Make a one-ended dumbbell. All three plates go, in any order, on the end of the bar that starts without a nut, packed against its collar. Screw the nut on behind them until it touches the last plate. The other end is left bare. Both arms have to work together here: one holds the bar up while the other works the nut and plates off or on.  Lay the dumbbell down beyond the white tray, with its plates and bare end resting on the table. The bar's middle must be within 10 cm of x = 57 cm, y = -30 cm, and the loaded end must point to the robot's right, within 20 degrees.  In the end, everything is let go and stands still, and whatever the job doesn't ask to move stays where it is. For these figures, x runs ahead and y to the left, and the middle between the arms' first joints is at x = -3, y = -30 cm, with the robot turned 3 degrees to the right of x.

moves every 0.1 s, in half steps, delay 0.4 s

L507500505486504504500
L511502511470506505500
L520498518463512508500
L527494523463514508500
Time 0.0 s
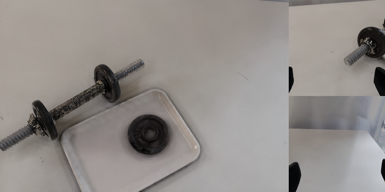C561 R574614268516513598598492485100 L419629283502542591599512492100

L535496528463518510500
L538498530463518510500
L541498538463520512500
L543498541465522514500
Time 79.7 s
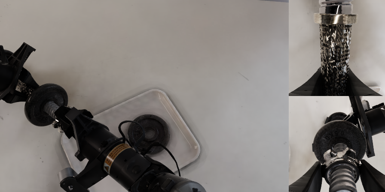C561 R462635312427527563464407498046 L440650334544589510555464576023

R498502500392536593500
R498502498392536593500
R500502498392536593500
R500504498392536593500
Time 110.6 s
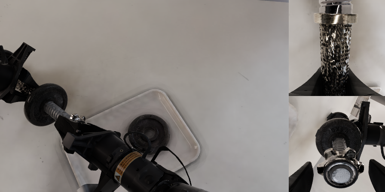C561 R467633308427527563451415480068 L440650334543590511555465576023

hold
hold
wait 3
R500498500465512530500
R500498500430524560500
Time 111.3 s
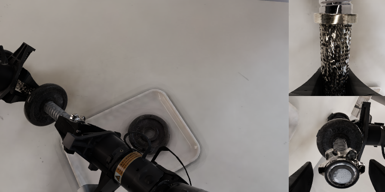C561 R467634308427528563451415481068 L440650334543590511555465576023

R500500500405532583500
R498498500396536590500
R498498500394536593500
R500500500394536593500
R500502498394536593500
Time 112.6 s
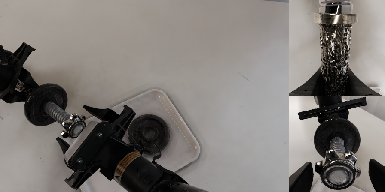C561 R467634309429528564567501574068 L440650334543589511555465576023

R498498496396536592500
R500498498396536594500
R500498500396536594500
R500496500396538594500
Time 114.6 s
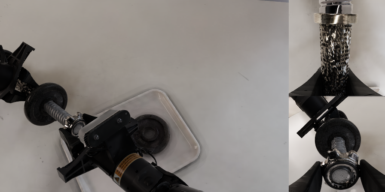C561 R467634308428527564568506573046 L439649334544589511554464576023

R502502496610460405490
R502502496610460405490
R500500496610460405490
R500500498610462405490
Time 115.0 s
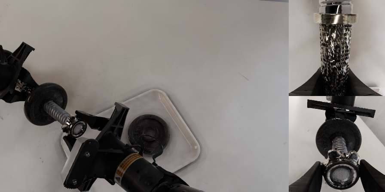C561 R467633308428527564533433566046 L439650334544589511554464576023

R502500498610462405490
R502500500542486465524
R500498500473508525524
R500498500423526569515
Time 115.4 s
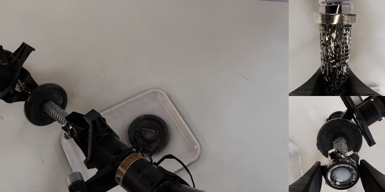C561 R467633308427528563476404515046 L439650334543589511554464576023

R500498498407532583500
R500498498403534585500
R502500498401534588500
R502500498399534588500
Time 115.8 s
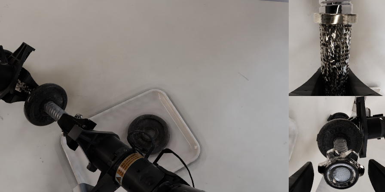C561 R467633308427528563472404511068 L439650334543590511555464576023

R500500498399534588500
R500502498401532588500
R500502496401532588500
R500500496401532588500
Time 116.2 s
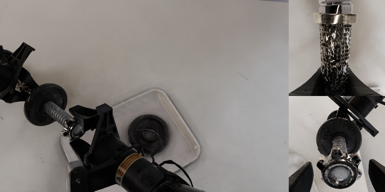C561 R467633308428528564525424561068 L439650334543590511555464576023

R500502496401532586500
R500504496401532586500
R499502494401532586500
R499502494401532588500
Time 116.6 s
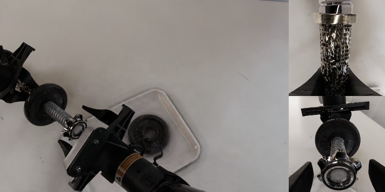C561 R467633308428527564564488576068 L439650334543590511555464576023

R497502494403532587500
R497500494403532587500
R500502496403532585500
R502504496401534586500
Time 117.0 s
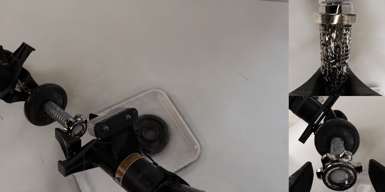C561 R467634308429528564566559547068 L439650334543590511555464576023

R502504496401534586500
R500502498434522558500
R502502498465512530500
R502502498491502509500
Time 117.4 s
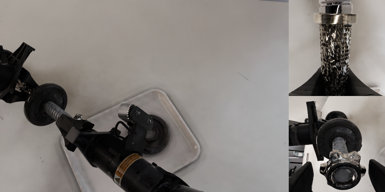C561 R467633307428528564530595492068 L439650334543590511555464576023

hold
hold
hold
R502502498533488472468
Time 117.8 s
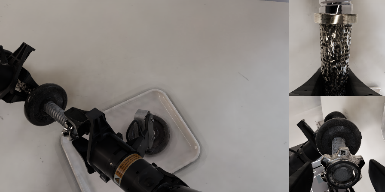C561 R467633307428528563503593462068 L439650334543590511555464576023

R502502498566478444468
R502502498592470421482
R500498498601466414492
R500498498603464414492
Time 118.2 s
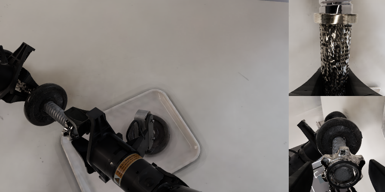C561 R467633307428528564506594465055 L439650334543590511555464576023

R500500498603464414492
R500500498603464412490
R500498498603464412490
R500498498603464412490
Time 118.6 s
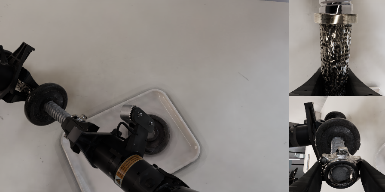C561 R467634307429528564550585519046 L440650334543589511554464576023

R500500498603464412490
R498500498603464412490
R498498498603464412490
R500498498603464412490
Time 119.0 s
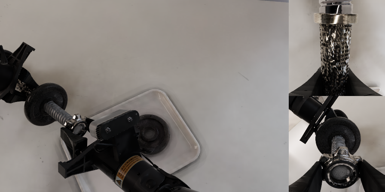C561 R468634307428527564570529566046 L439650334543589511554465576023

R500500498603464412490
R498500498602464410490
R498498498602464410490
R500498498603464412490
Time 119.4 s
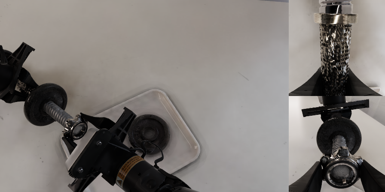C561 R468634307428527564550456575046 L439650334543589511554465576023

R500498500601466412490
R500498500601466414490
R502498500601466414490
R502498500566478442524
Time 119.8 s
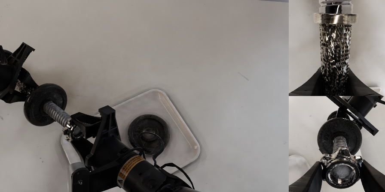C561 R468633307427527563500408539046 L439650334543590511555465576023

R500498502535488470524
R500498502511496491515
hold
hold
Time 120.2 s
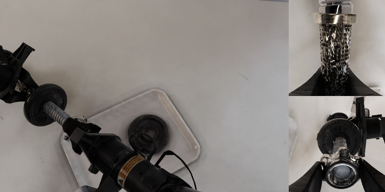C561 R468633307427527562454413484053 L439650334543590511555465576023

hold
hold
hold
hold
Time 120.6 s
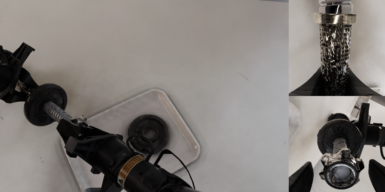C561 R468633307427527562451415480068 L439650334543590511554465576023

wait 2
R500498500465512530500
R500498500428524560500
R500500500403532581500
R500500500394536591500
R500500500392536593500
R502500500392538593500
R502500500392538593500
R502502500392536593500
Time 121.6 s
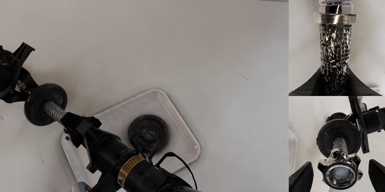C561 R468633307427527563487404526068 L439650334543590511554465576023

R502502500392536593500
R502502498392536593500
R502502498392536593500
R502502498392536593500
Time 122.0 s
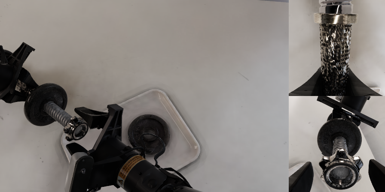C561 R468633307428527563541443571068 L439650334543590511554465576023

R502500498394536593500
R502500498394538593500
R502500498394538593500
R502498500394538595500
